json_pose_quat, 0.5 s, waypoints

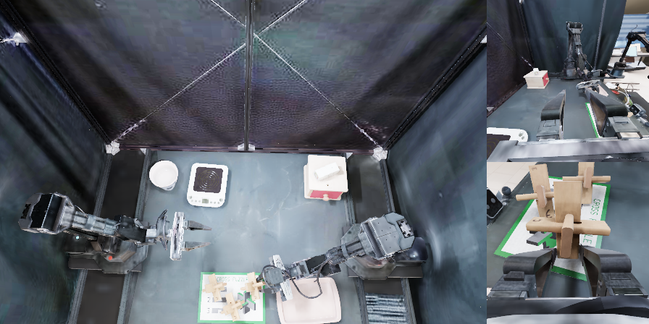R -131 -57 39, -25 78 -58, 96 29 -2, 28. L 1 122 221, 0 -100 7, -100 0 5, 41. Camera -222 7 1257, 43 0 -90, 2 -100 1
{"right": {"position": [-0.131, -0.057, 0.039], "rotation": [0.376, -0.534, -0.709, -0.267], "gripper": 0.028}, "left": {"position": [0.001, 0.122, 0.221], "rotation": [0.529, 0.494, -0.471, 0.504], "gripper": 0.041}}

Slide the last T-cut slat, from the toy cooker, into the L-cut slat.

{"right": {"position": [-0.132, -0.055, 0.028], "rotation": [0.374, -0.529, -0.713, -0.268], "gripper": 0.000}, "left": {"position": [-0.007, 0.122, 0.211], "rotation": [0.526, 0.493, -0.489, 0.492]}}
